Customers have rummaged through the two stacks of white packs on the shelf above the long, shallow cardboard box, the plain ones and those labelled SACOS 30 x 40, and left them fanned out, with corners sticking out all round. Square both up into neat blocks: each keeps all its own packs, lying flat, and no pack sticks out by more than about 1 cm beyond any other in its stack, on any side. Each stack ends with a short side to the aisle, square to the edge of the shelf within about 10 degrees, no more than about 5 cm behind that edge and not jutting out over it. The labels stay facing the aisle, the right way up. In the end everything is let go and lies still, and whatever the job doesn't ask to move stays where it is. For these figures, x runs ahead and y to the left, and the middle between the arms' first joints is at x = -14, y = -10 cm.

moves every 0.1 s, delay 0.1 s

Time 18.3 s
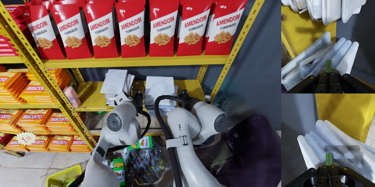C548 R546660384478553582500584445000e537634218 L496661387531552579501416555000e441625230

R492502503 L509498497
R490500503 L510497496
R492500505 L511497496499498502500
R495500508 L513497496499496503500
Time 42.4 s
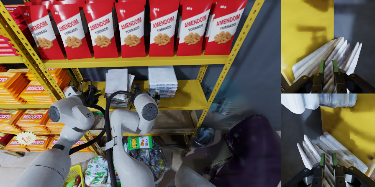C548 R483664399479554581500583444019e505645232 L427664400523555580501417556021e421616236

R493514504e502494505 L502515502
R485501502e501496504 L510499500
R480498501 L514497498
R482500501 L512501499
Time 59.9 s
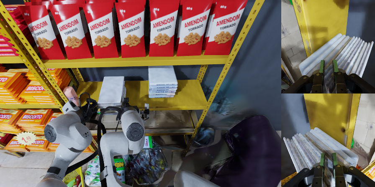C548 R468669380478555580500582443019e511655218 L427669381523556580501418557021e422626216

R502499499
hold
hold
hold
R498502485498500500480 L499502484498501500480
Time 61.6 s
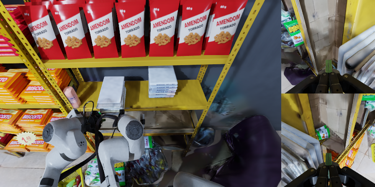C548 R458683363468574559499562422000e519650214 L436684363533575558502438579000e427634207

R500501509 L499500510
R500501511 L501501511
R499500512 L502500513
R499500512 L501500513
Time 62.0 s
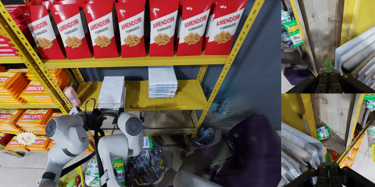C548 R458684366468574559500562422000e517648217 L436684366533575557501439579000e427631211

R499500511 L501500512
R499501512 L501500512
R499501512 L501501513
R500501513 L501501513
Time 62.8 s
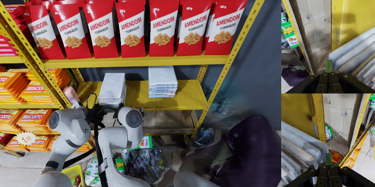C548 R457684374467574558500562421000e514644224 L436684375533575557501439579000e426624221

R500500516 L500502515
R500500514 L500502514
R500500514 L501502514
R500500515 L501502515
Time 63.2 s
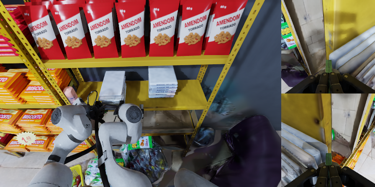C548 R458684380468574559500562421000e511642229 L436684380533575557501439579000e425621227

R500500514 L500502515
R500500514 L500501515
R500500514 L501501515
R500500515 L501502515
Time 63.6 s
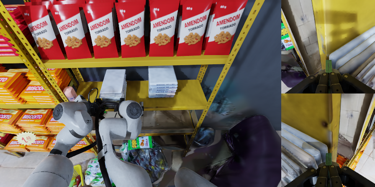C548 R458684384468574559500562421000e510640233 L436684385533575557501439579000e425618232

R500500515 L501502515
R499500515 L500502515
R499500514 L500502515
R500500514 L500502515
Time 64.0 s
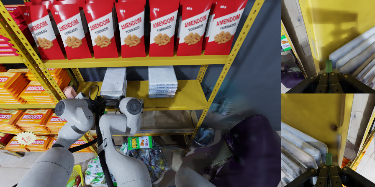C548 R457684389468574559500562421000e508639238 L436684390533575557501439579000e424616238

R500499514 L501501515
R500500515 L501502515
R500500515 L500502515
R500500515 L500502515
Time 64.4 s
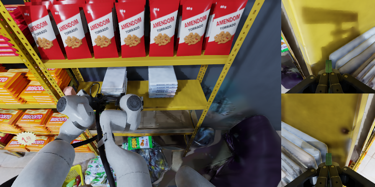C548 R457684394468574558500562421000e506638242 L436684395533575557501439579000e423614243

R500499514 L500501514
R500500514 L501501515
R500500514 L501501515
R500500514 L501501515
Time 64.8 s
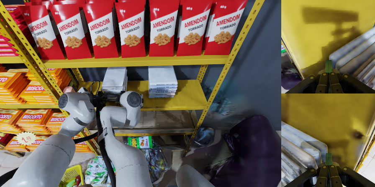C548 R457684398468574558500562421000e505637246 L436684399533575557502439579000e422613248

R500499514 L500502515
R500499514 L500502515
R500499515 L500501515
R500500515 L501501515
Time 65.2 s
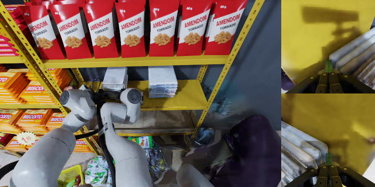C548 R457684404468574559500562421000e504636252 L436684405533575557502439579000e420612254

R500500513 L501501513
R500500511 L501501511
R499499509 L500501510
R500499511 L501501511
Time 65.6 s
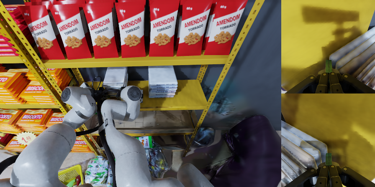C548 R457684408468574558500562421000e503636255 L436684409533575557502439579000e419612258

R500499511e502495511 L501501511
R501499509 L501501509
R501499505 L501501504
R501498502 L501500501
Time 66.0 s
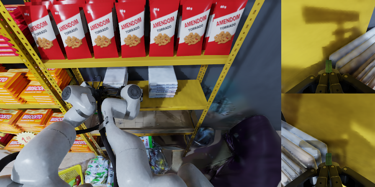C548 R457685409467575558500561421000e504635257 L436684410533575557502439579000e418612259

R501498499 L501500498
R501497496 L501499495
R501497494 L501499493
R500499495 L501500496
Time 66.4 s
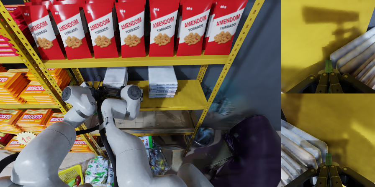C548 R457684408467574559500562422000e504635257 L436684409533575557501439579000e419612259

R501500498
hold
hold
hold
hold
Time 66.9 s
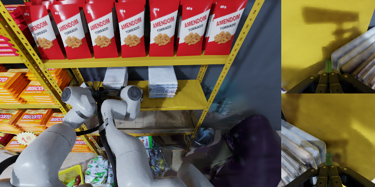C548 R457684408467574559500562422000e504635256 L436684409533575557502439579000e419612257

hold
hold
hold
R514498496502500501500 L505499489498498504514
R528495492505499502500 L511497478495495508510
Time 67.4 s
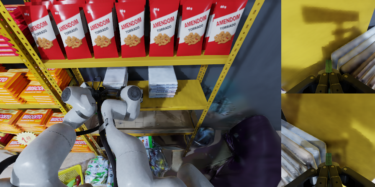C548 R458684408468574559500562422000e505634255 L436684408533575557502439579002e420612257

R532495489506498503500 L512496472494493509507
R529496489505497503500 L510497483494493509508
R530494492506497502500 L509502496493494510510
R529495492505498502500 L511501502493494510508
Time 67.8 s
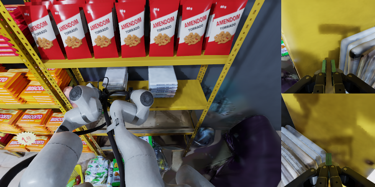C548 R471681405464568564499568427000e511631249 L442683401519583553502446584017e426614250

R529496490505498502500 L512498501494494510510
R530495490506497502500 L511499499494494510510
R529495491506497502500 L511500498494494510509
R515498495503498501500 L505500505496497506500
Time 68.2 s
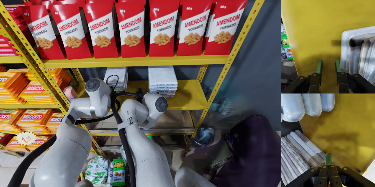C548 R484679402461562568499574432000e517628245 L448683401504589546502454589031e431615253

L499501511
R497501501 L497502514
L499501513
L501500510
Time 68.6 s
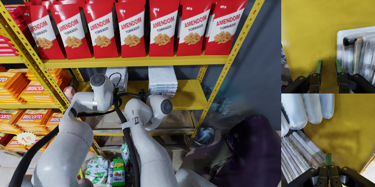C548 R486678401460561568500575433000e519628243 L448683405501590544502456590031e430614258

L501500510
L500499509
L500500500500500500500
hold
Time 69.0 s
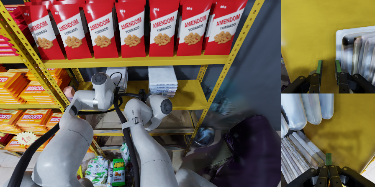C548 R486679401460561568500575433000e519628243 L449683406500590543502457590030e430614260

hold
hold
R501500504 L499487497503500499500
R502500509499501500500 L498474493507499499500
R501500508 L498477497506499500500
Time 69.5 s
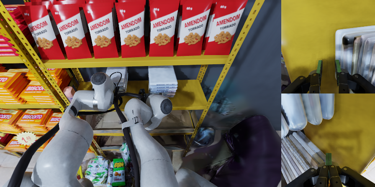C548 R486679402460561568499575433000e519627244 L448681405501589545502455589030e430614259

R500500503 L500492503
R499500498 L500507509
L497502512
L499499505
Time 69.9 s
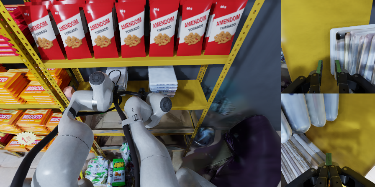C548 R486679404460561568499574433000e519627246 L449677405501588547502453588030e431615256

L499498505
L499496500503500499500
L499493496504500499500
L499488497507500500500
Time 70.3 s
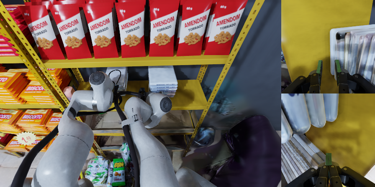C548 R486679403460561568499574433000e519627246 L448677405501588547501453588030e431615256

L499487498508500500500
L499494503505500500500
L498501505
L500502507
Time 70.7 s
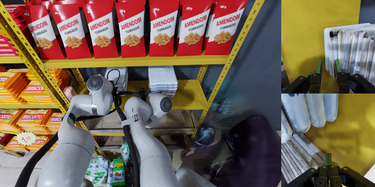C548 R486679403460561568499574433000e519627245 L448672406501583556502444583030e434616251

L500500508
L499501505
L499501502
L498501490
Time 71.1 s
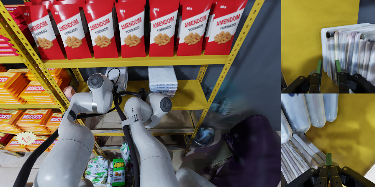C548 R486679403460561568499574433000e519627245 L449672408501583556502444583030e433616253

L498501479
R492502501502502498500 L489513482504500499470
R485504501503504496500 L481524493508501497470
R480505502503505495500 L475532503509502496473
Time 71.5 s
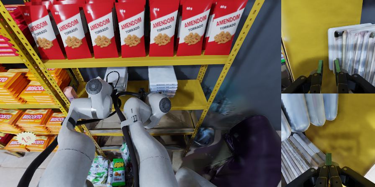C548 R484679403462561570499575434000e517628245 L446674402502581559501441581023e434617247

R480503503503506495500 L473517504510504495483
R483499506503506496500 L475501504512505495492
R483499504503505496500 L475499502510504495500
R488501506502504497500 L483504504507504496500
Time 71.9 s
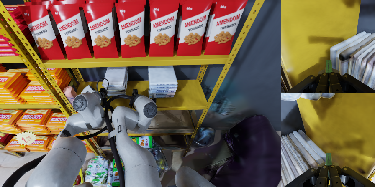C548 R476680403472560575500578437000e510634243 L435680404510570570501429571000e426615247

R492500508502503498500 L488500506506504496500
R494501509 L490500507505504496500
R495500505 L495502503503503498500
R496500504 L496501503502502499500
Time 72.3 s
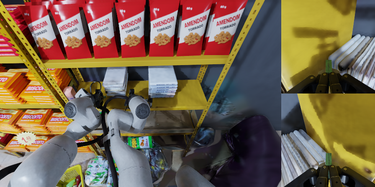C548 R473680405476559577500579439000e506638244 L429681406516564575501424565000e417612249

R496500504501501499500 L495500503502502499500
R496500505 L493501504503502498500
R495501505 L495501504503502498500
R495500505501501500500 L496500504503502498500
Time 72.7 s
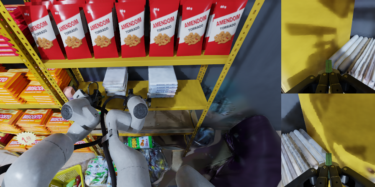C548 R472681406477559577500580439000e504639245 L427681407519561577501421562000e413612251

R496500505 L495500504502502498500
R498500504 L498500503
R499500502
hold
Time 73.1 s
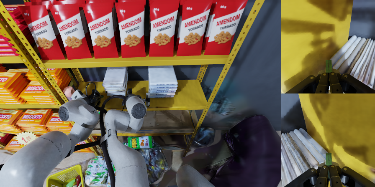C548 R470681407478558578500580440000e503640245 L425681408522559578501420560000e409611253

hold
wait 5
R498500515 L503500514500501499500
R497500530500499501500 L507501529500502498500
R498500530 L507501529
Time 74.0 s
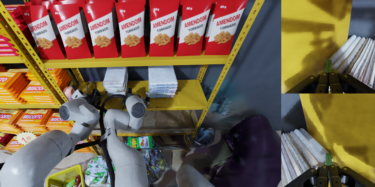C548 R470681410477558578499580440000e502639248 L426681411523558578501420560000e410611256

R500504526 L504505526
R498509521 L502507522
R497510516499498501500 L502507517499502499500
R498505508497497503500 L503506509497504498500
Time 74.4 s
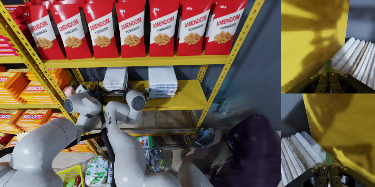C548 R469683421477558578499580440000e501637259 L428684422525558577500420560000e410611267

R494501497497494505500 L504501498497506496500
R494503495497493505500 L503501497497506495500
R495504498498495503500 L505502499499504497500
R494501499 L506500500
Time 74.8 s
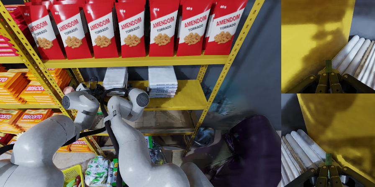C548 R467684421468560573499577436000e504633263 L429685422533560573501423563000e410612270

R489500498 L510500498
R486501496 L513500497
R486499494 L512498494
R486498491 L512497491
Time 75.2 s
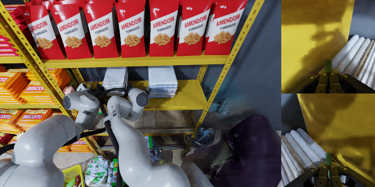C548 R467684421468560574499577437000e505633263 L430685423532560574501422563000e410612269

R486497485 L512497486
R486497481 L512496481499502498500
R486497480 L512496480499502498500
R486497481 L512496481500503498500
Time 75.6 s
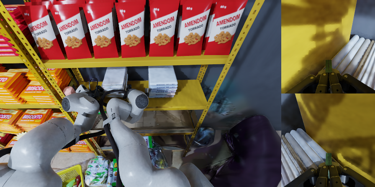C548 R466684417468560573499577436000e505633260 L429685418531560574500422563000e409611266

R486498481 L512498481500503499500
R487498481 L513498481500503498500
R487498481 L513498481
R487498481 L513498481
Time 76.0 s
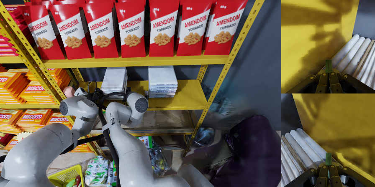C548 R466684412468560573499577436000e507633254 L429684413531560574500422563000e409611260

R487498481 L513498481
R487498481 L513498481
R486498481 L512498481
R486498481 L512498482
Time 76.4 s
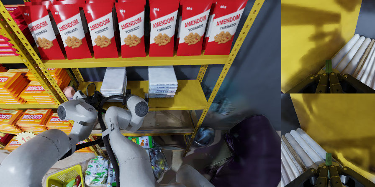C548 R466684407469560573499577436000e508634250 L429684407532560574500422563000e408611255

R487498486 L513498487
R492498492500499501500 L510498493500501500500
R495499497501500500500 L507498497
R498499498 L504498498501500500500
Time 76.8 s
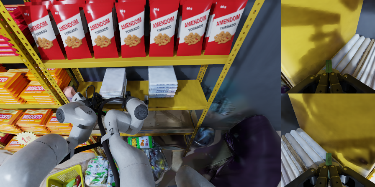C548 R465684403469560574499577437000e508634246 L429684403531560574500422563000e408612251

R501499499501501499500 L501498499
R504499499501501499500 L498498500501499501500
R507500500501502498500 L495499500
R507501500 L495500500501499501500
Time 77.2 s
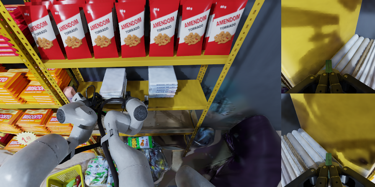C548 R466683403470559575499578438000e508635245 L428684404530559575501421562000e408612251

R503500499 L498501499
R501499499
hold
hold
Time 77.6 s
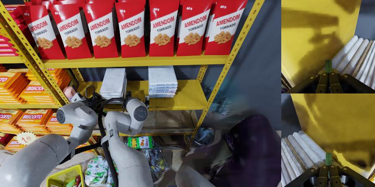C548 R467684403472559576499579438000e507636245 L427684404529559575501421561000e408612251

hold
R504494503502502498520 L497493503502498501520
R507489508503505496520 L494487507503496503520
R505491522502503497517 L498489520502496503517
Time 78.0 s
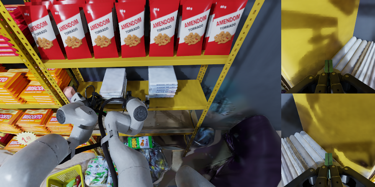C548 R469682404474558577499580440007e507636245 L426682404527558577501420560008e408612252

R502497533500500500507 L501497531500498502508
R503498534 L501502533
R502493532 L501496532
R497491529502499500500 L501489530
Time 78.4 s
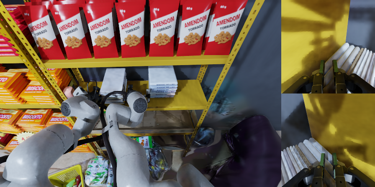C548 R470680415476558578499580440019e503636254 L426681415523558578501420559021e410611261

R498492529 L501489529501500500500
R503491533501501499500 L501492531
R500490532 L503491532
R499491529501501499500 L501490530501500499500
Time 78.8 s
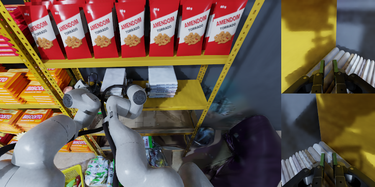C548 R470676427476557579499581441019e501637264 L426676427523557579501419558021e411612270

R502491532502502499500 L501492531
R501490533503502499500 L502491531502500500500
R500491530 L502490530
R496496517501498501500 L506497516501501499500
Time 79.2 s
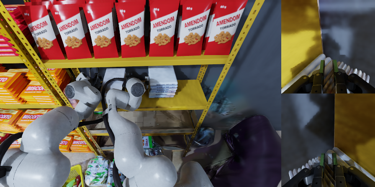C548 R470672439479555581499583444019e498640274 L426672440523555580501418557021e411613279

R491497504500496503500 L512500502500502498500
R487499498501495503500 L514499496500503497500
R492498500501496502500 L510499498500504498500
R492499500501497502500 L509500498500504498500
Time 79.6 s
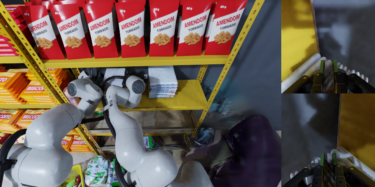C548 R467672442474554580500583444019e499639278 L429672442526554580500417556021e411614283

R491498499500497502500 L511500498500503498500
R502494499501501500500 L501496498500499501500
R512490499501505497500 L491492498501495503500
R511469498505504497500 L491470498505496502500
